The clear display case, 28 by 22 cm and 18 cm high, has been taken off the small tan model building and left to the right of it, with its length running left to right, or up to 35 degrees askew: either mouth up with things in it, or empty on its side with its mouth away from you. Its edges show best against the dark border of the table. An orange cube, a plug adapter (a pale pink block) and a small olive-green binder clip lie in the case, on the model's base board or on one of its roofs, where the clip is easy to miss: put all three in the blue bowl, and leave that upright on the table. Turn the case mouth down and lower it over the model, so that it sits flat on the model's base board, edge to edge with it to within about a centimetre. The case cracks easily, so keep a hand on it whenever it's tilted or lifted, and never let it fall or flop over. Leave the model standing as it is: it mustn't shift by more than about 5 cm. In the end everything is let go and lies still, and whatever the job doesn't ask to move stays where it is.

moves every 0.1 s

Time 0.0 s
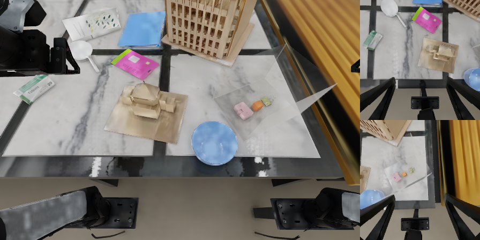C559 R604562319499587550600501500098 L428566319499589546600499504098

R491508505497506504494
R481516511494512508494
R475523515491518511489
R475527517490523512489
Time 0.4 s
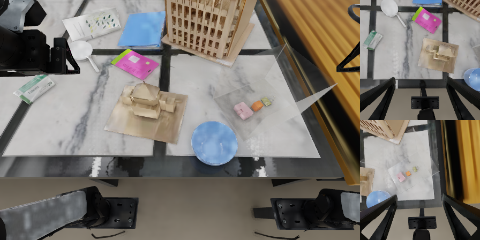C559 R598566322496590544599508492087 L428566319499589546600499504098

R476526517490527511489
R475525517491528510489
R476524517492530508489
R476524517492530506489
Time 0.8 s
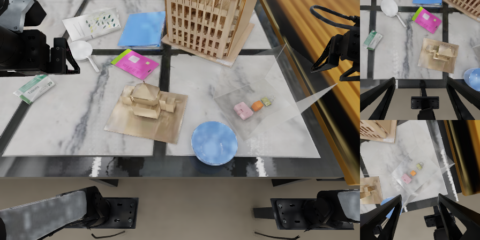C559 R590573327496593535595515472072 L428566319499589546600499504098

R477524517493531505489
R477523518494531504490
R478520519496532503494
R477517520497532501500
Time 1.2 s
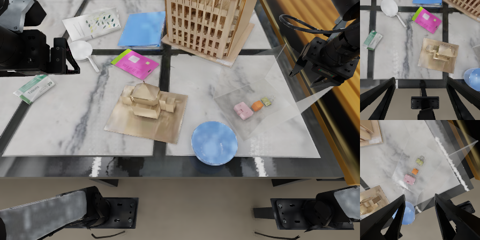C559 R580584332501597523581513443058 L428566319499589546600499504098

R477515522499532500500
R477514521500532500500
R479519520501532499500
R480524521501532498500
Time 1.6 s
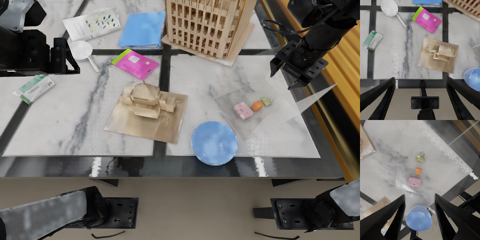C559 R573590337507598518565509425058 L428566319499589546600499504098

R487516516502524497500
R495521514502517497500
R501525513503511497500
R503534510500508497500
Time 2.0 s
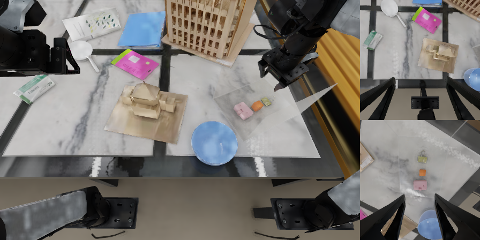C559 R570598342511598517550510414058 L428566319499589546600499504098

R507545503496506496500
R509547502495504496500
R510543501495503496500
R509530501497502496500
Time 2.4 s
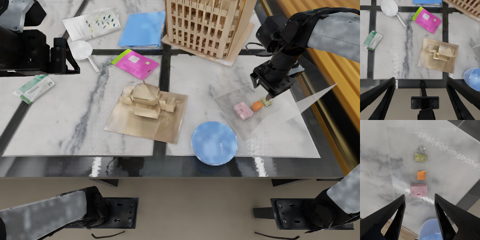C559 R570612343513598512548505412058 L428566319499589546600499504098

R509525501497502497500
R509522502498501497500
R509524502498501497500
R508523501497500497500
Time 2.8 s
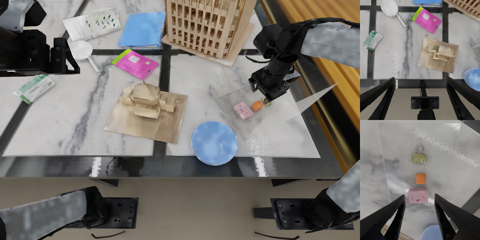C559 R571618344513598511547504412058 L428566319499589546600499504098

R507519500497500497500
R507516500498500497500
R507515500498500497500
R507515501498500497500
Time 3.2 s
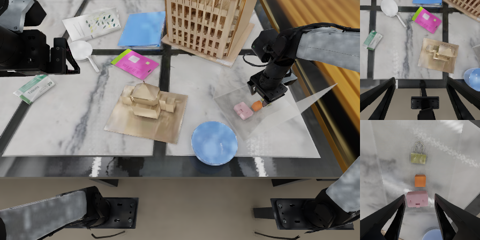C559 R572621344514599509546502411058 L428566319499589546600499504098

R507516501498500497500
R507515500
R507511500
R506508500
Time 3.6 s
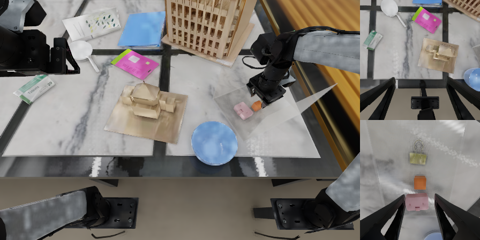C559 R572624344514599509546501411058 L428566319499589546600499504098

R506507500
R505506500
R505506500
R505506500
R505506500
R505506500
R505506500
R504504500
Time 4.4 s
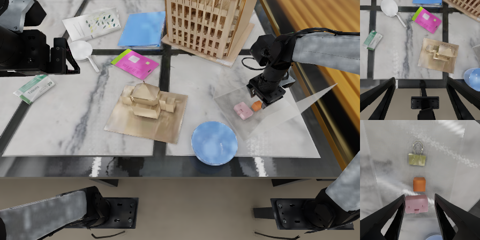C559 R573625344515598508546500411058 L428566319499589546600499504098

R503502500
hold
hold
R504509502500501500500
R506516504500502500500
